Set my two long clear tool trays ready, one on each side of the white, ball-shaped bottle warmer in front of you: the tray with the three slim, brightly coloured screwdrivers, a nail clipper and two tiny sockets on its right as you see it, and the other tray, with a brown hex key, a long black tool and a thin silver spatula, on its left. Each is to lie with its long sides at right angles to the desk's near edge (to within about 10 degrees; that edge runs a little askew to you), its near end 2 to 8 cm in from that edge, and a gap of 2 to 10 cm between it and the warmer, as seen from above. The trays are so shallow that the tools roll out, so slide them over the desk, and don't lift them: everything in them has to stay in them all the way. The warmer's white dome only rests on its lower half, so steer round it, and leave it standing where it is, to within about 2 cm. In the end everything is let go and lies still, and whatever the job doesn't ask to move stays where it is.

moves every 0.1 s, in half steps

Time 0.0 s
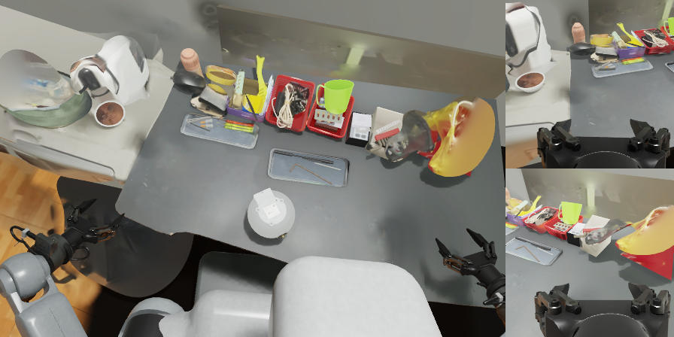C571 R634779302476557579596501529090e588760182 L410781320537561570589498454090e425754195

L526510510497508507500
L552520521494516513500
L570520526492522515500e451476509
L547512517495514509500e460476502
L545516516494516511500
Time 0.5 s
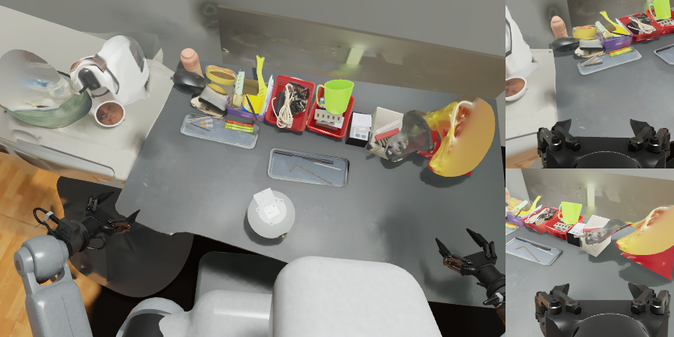C571 R634779302476557579596501529089e588760182 L420785325539568562583504444090e417751198

L552524525490520518500
L557514528492520515500
L555514530494522517500
L556518536493526521500
L544512528496520515500
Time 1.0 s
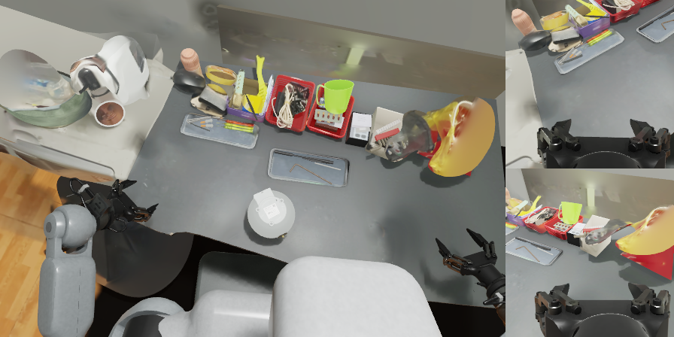C571 R634779302476557579596501529089e588760182 L432790332537578550569513429090e404747210

L543512530498522514500
L548518538495530521500
L549516543498534525493
L546516542499532524493
L546516540499534524487
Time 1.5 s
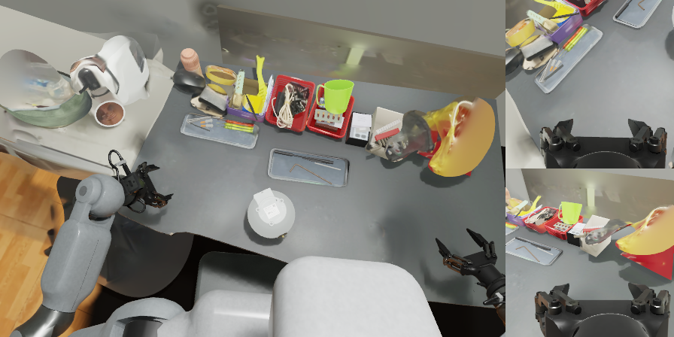C571 R634779302476557579596501529089e588760182 L444794342532586539545523413083e393742230

L542512540501534524491
L542512538503534522487e496498583
L543512534505534520491e507508576
L545510534505534518486
L543508532507536519490
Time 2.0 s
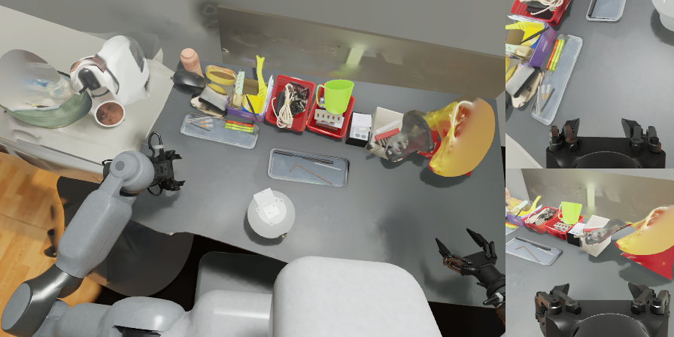C571 R634779302476557579596501529089e588760182 L455796352526590534510532406063e391740251

L543508532509536517487
L546508526506536515491
L546508524508536515487
L548506523510536515491
L551508517508536513487
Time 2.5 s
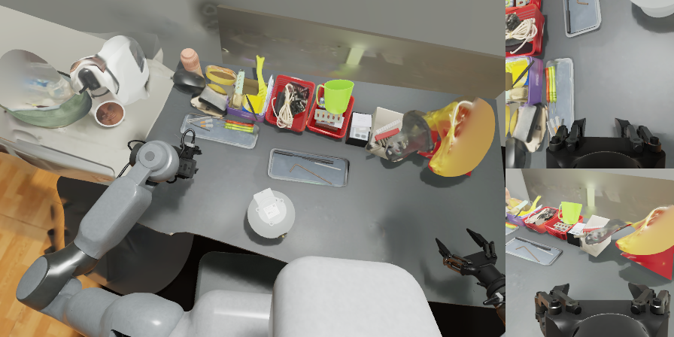C571 R634779302476557579596501529089e588760182 L467798358524591533474539412045e396742264

L553508517510536511491e510494543
L551508515510536511487e508490539
L548508511510538511490
L554508510509538509486
L556510508509538507491
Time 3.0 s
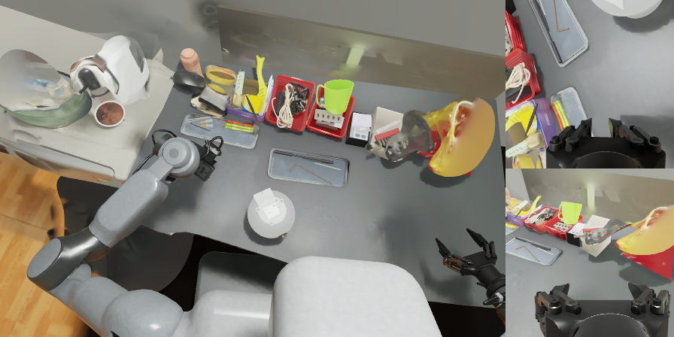C571 R634779302476557579596501529089e588760182 L481800361528590533442543431026e400742273

L557508504509538507487
L555508502509538507491
L559508502507538505494
L559510500507538505500
L559510500507538503500
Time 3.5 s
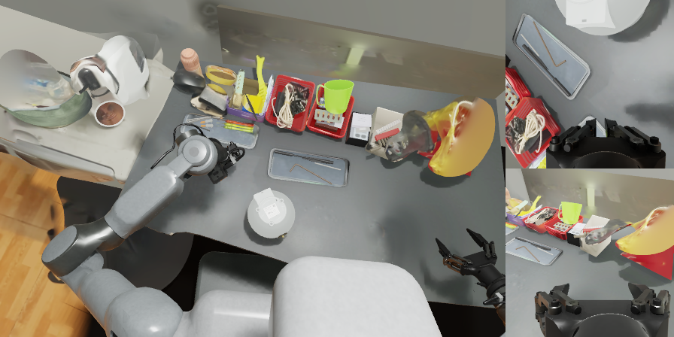C571 R634779302476557579596501529089e588760182 L496801362535589528420544459015e406744280

L556512496507538503500
L554510496505538505500
L556512494505540505500
L556510496505540503500
L551514493503538504500
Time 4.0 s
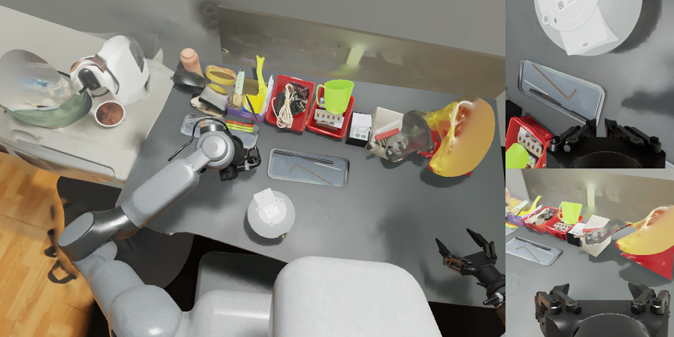C571 R634779302476557579596501529089e588760182 L511804360541589519410542494015e412744288

L549512493503538506500
L547514491503538506500e521472549
L547512491503538506500e518462554
L539514492503540508500
L539514492503540508500
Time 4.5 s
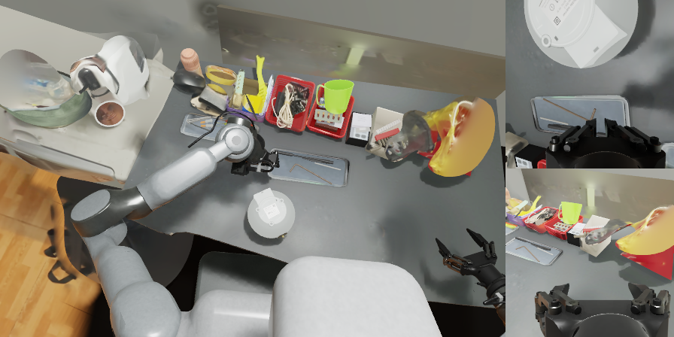C571 R634779302476557579596501529089e588760182 L525807356542591506412539528015e419736300

L533516493503538510500e521378592
L524516497504540512500e536364594
L518518497504540512500
L512520500506538513500
L514518498506538513500
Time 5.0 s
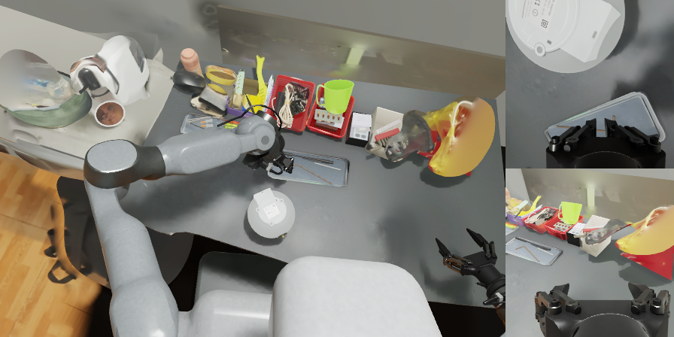C571 R634779302476557579596501529089e588760182 L534810353536593494426532559015e431708320

L512516498506538513500e587404546
L508516503506538515500e590416535
L501516506508538515500
L503516504508536513500
L500518502508536513500e574458511
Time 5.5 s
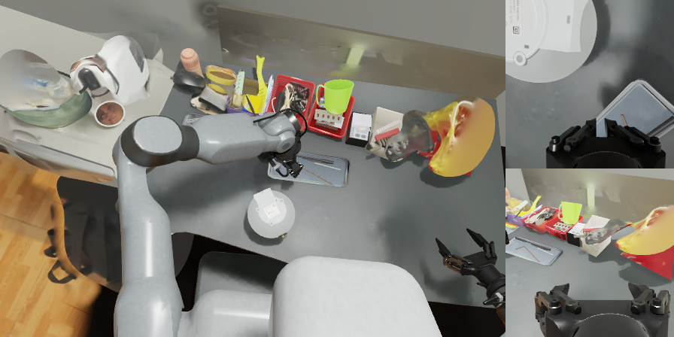C571 R634779302476557579596501529089e588760182 L537814351522597489449522583015e451692327

L502516502508536513500e576460507
L497514507510536515500
L497514507512536514500
L499514504512536512500
L496516503512536510500
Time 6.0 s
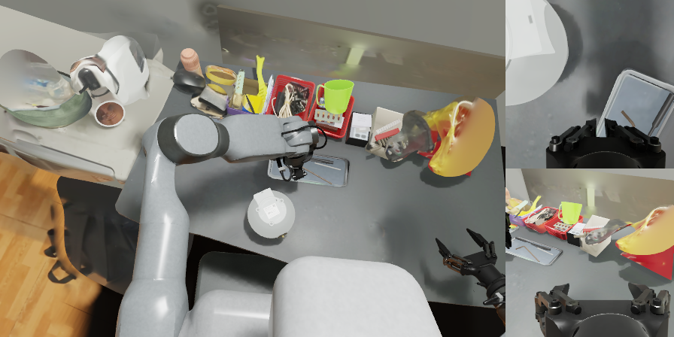C571 R634779302476557579596501529089e588760182 L538818351508599493479509597015e467686328

L494514503512532510500e548482495
L496512503512526510500e534490497
L496510503509522509500
L497510496505520503500
L505510491500522500500
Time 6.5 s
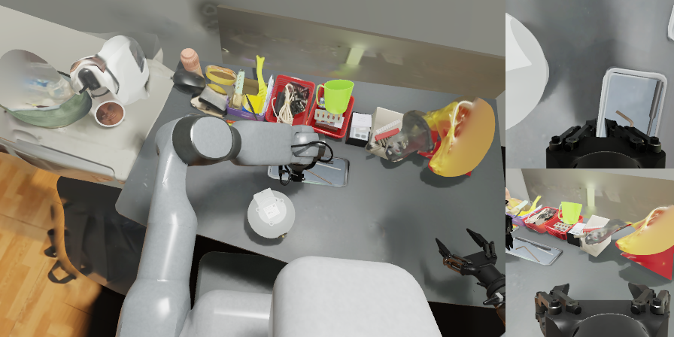C571 R634779302476557579596501529089e588760182 L537821352500600500502500600015e473686327

L505510493500522500500
L504510497500516500500
L504506499500508500500
hold
hold
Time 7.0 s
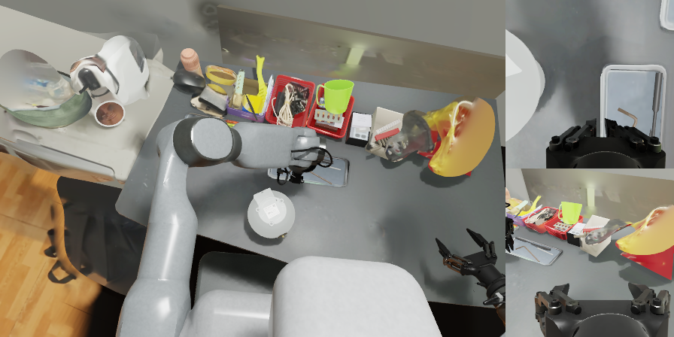C571 R634779302476557579596501529089e588760182 L537822351500600500512500599015e473688327

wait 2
L500506500
L500512500504500499500
L500514498
L499512494
L499510496
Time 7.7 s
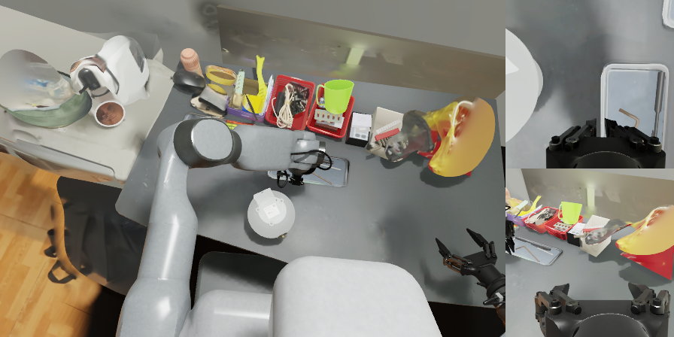C571 R634779302476557579596501529089e588760182 L537825351500600502512498599015e473689328

L500510500
L500510502
L498508502
L500506500
L500504500e492510501
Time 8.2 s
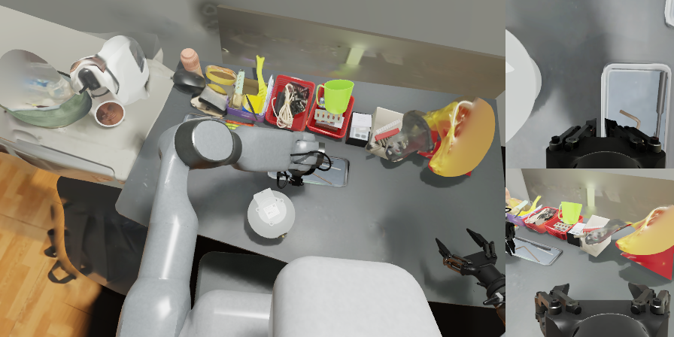C571 R634779302476557579596501529089e588760182 L538826351500600502512498599015e473691328

Le490508501
hold
hold
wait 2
L498502498502500500494
L498502498502500500494
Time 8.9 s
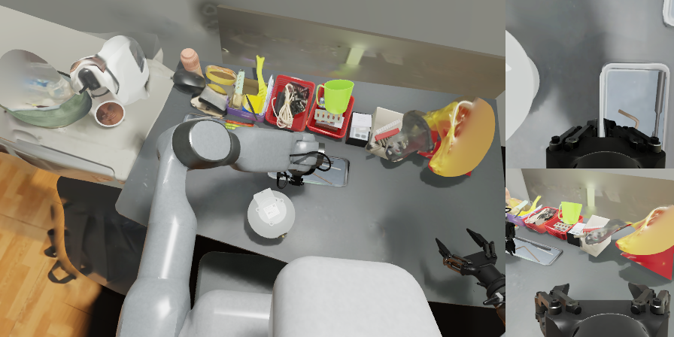C571 R634779302476557579596501529089e588760182 L538827352501600503512497599010e472692328

L497502496500500500489
L499502496498500500493
hold
hold
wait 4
L500496500496500501498
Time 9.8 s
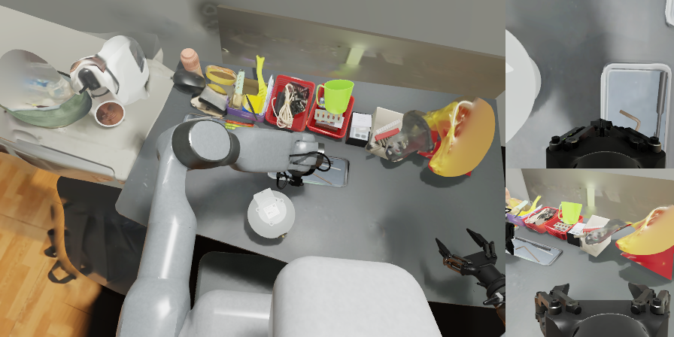C571 R634779302476557579596501529089e588760182 L537827351501600502512498599003e471692328

L500492500492500501498
L497494505
L494494513500496500498
L488496516500488500498
L484496518500482500498
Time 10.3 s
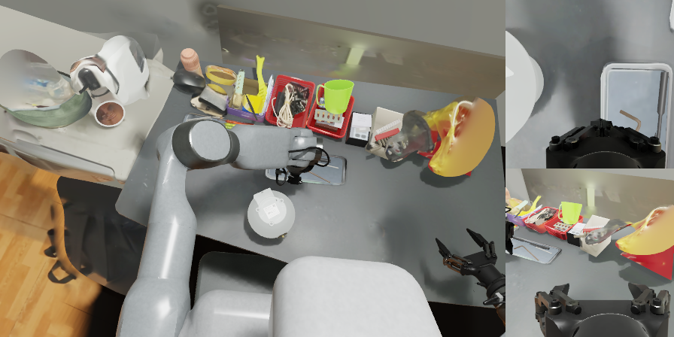C571 R634779302476557579596501529089e588760182 L535827352500600498507502600003e471693328

L484496516500476500498
L482494513500472500498
L479494511500472498498
L479496505500474498498
L472496500500480498498e478484501
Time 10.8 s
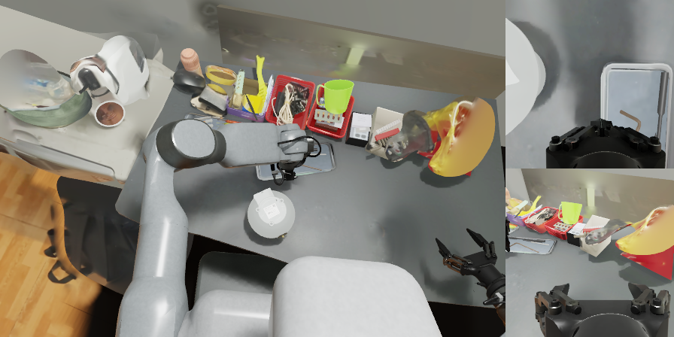C571 R634779302476557579596501529089e588760182 L530827354501600498483502598003e463694328

L462494501500486500498
L448494505500492500498
L446494502500494500498
L443494496e476462499
L442494492e482456499
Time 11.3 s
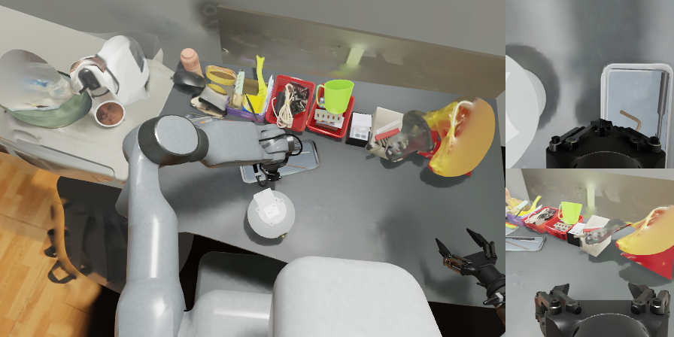C571 R634779302476557579596501529089e588760182 L517827353502600497476503597003e455689328

L436494493500504502498
L438496491
L441494486498502500498
L441494484e475466494
L443494482e479464493
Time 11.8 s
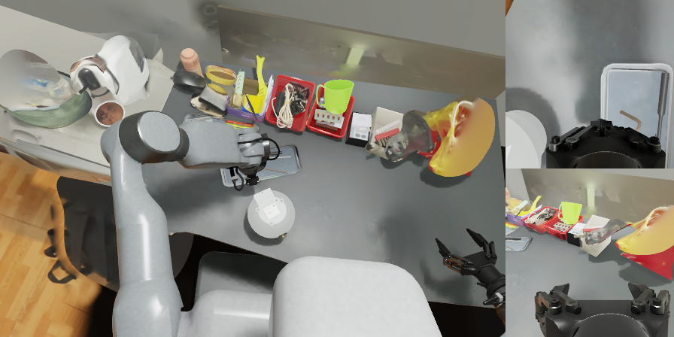C571 R634779302476557579596501529089e588760182 L502827349501600496478504597003e447683327

L441494480
L442496474500498498498
L445496470500496498498
L446494461498490500498e472472488
L451494457498486500498e476470489
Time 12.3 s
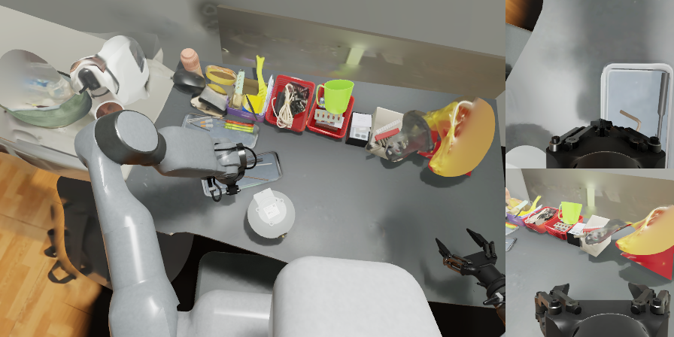C571 R634779302476557579596501529089e588760182 L487827341501600496472504596003e438678324

L455496456500480500498
L463496453500474500498
L476494457498470498498e470490488
L486494460498468498498e480490491
L490494473500468500498
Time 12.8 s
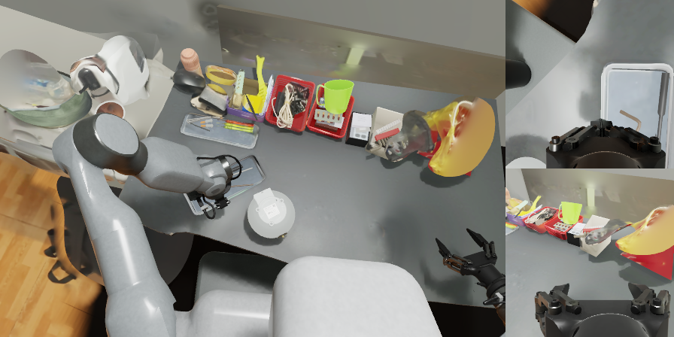C571 R634779302476557579596501529089e588760182 L479826331502600496448505585003e430676321

L497496476500468498498
L508496487500466498498
L512496488500466498498e492504497
L516496498502468498498e496504499
L514496500500468498498
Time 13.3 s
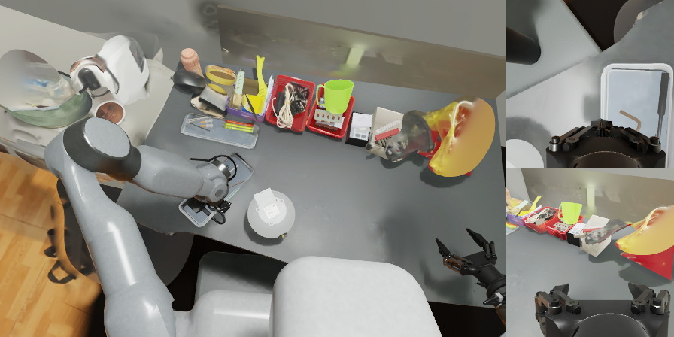C571 R634779302476557579596501529089e588760182 L479827328503600496424505564003e427678320

L519496505500466498498
L522496511500466498498
L523496517502470498498
L519496521502474498498
L519496517502478498498
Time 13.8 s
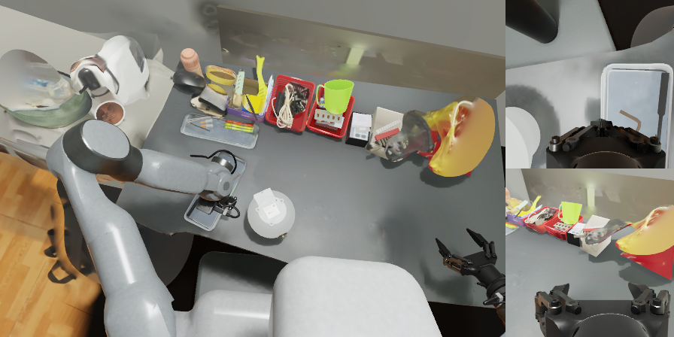C571 R634779302476557579596501529089e588760182 L483826329505600497409506541003e426681320

L515496518502484498498e492514497
L514496514502488498498e492512497
L512496514502488498498
L512496514502490498498
L510496515502490500498
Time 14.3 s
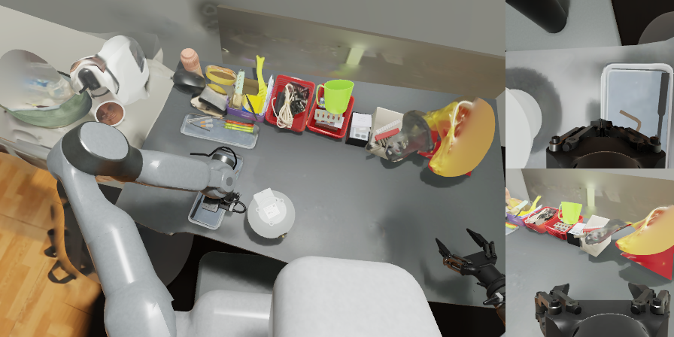C571 R634779302476557579596501529089e588760182 L485826331506600498405506530003e425683320

L512496514502490500498
L512496510
L505496509
L503496508
L505496507
L505496507
L503496508
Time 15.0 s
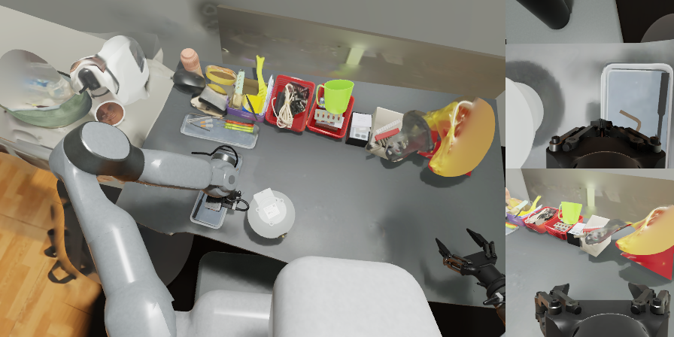C571 R634779302476557579596501529089e588760182 L486826332506600498404506527003e426684320

L503496506
L503496504
L503498504
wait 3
L500502500
hold
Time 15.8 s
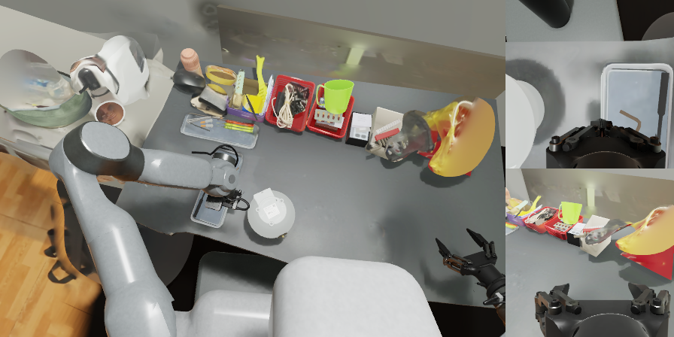C571 R634779302476557579596501529089e588760182 L486826333506600499404506527003e426684320

L500502500500500500514
L500500500498500500513
L500496498498502500510
L500492498
L500484500
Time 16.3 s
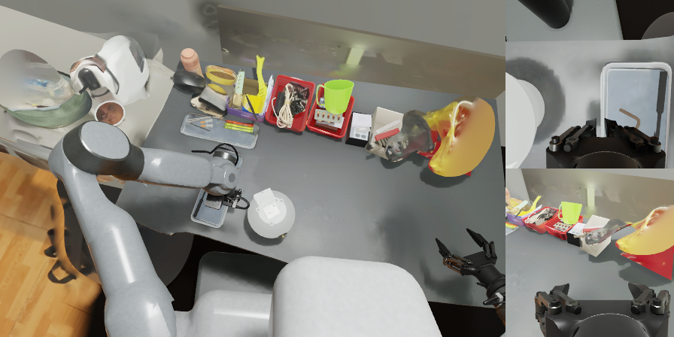C571 R634779302476557579596501529089e588760182 L486825333506600498404506528015e426683320

L499476496501500504500
L498472500501492506500
L502472502501486504500
L500470516503476504500
L499466524501468504500e485496492
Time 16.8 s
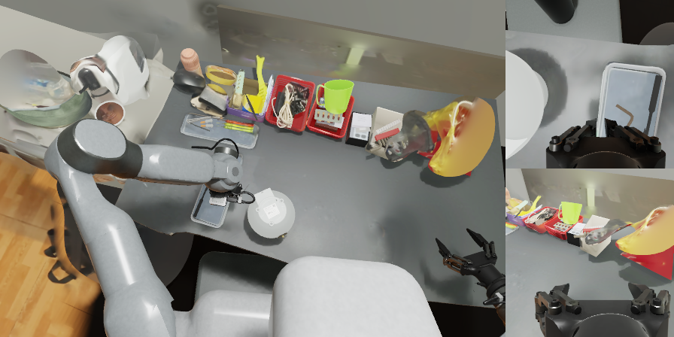C571 R634779302476557579596501529089e588760182 L486818335502600500401502513015e425679319

L503470538500466502500e489502495
L507476548500466502500
L509484551500466502500
L516486556502466502500
L517490558500464502500
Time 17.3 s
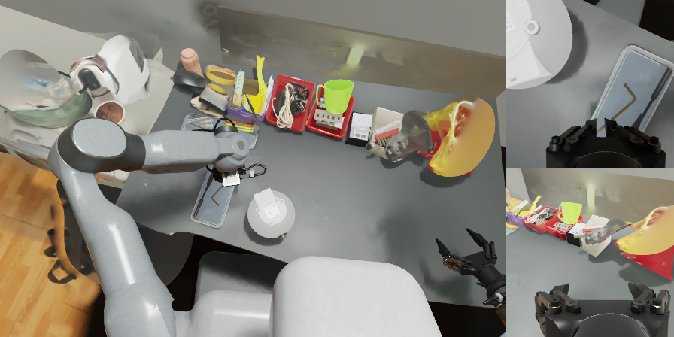C571 R634779302476557579596501529089e588760182 L488813347500600500402500481015e426680320

L519492560500464500500e511528508
L515494562502464500500e507532507
L512496557500464498500
L502498556500464500500
L492500556500464500500
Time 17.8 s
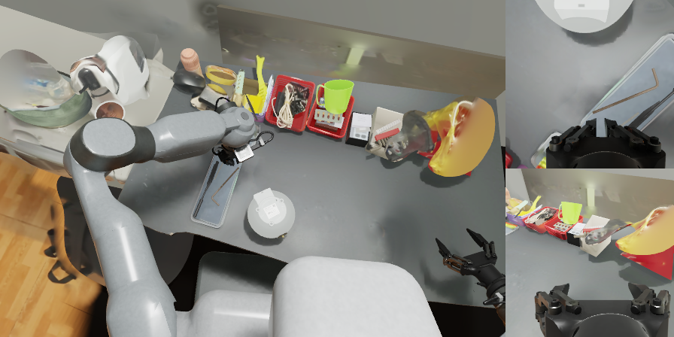C571 R634779302476557579596501529089e588760182 L491811361500600500413500450015e429686322

L479504550500464500500
L470504547500464500500
L462506542500464500500
L454508543500464500500e481530493
L451510539500464500500e481532493
